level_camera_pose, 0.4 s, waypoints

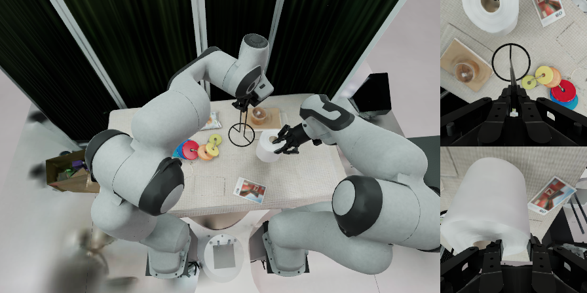R 242 912 469, -63 77 -8, 17 3 -99, 30. L 95 784 580, -1 100 4, -75 2 -66, 4. Camera 1130, 0 89 46, 100 0 0
R561728367437577492517503401030 L524696395499600504425502434004

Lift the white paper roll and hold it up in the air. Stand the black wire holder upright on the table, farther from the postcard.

R561724365437577489518500402000 L524696394499600499425499434000
